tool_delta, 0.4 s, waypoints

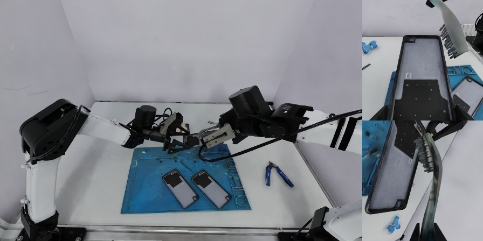R 147 420 466, -31 63 71, -47 -75 47, 15. L 29 517 482, 97 24 -3, -3 -1 -100, 73. Camera 656, 1 65 76, 100 -1 0

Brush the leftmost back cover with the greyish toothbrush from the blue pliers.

R514489515503490505485 L498516490494496500489
